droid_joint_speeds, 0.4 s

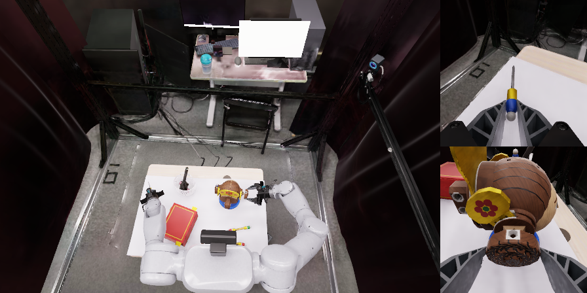R joints -46 -46 17 -54 40 -17 56, 442 -146 161, 14 82 -55, 99 -16 0, 58. L joints -90 72 83 -68 -28 18 15, 472 448 78, 69 38 -61, 48 -88 0, 11. Camera -105 -16 1518, 54 3 -84, 4 -100 -1

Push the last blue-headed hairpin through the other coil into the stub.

[0.00, 0.00, 0.00, 0.00, 0.00, 0.00, 0.00, 0.79, 0.00, 0.00, 0.00, 0.01, 0.00, 0.00, 0.00, 1.00]
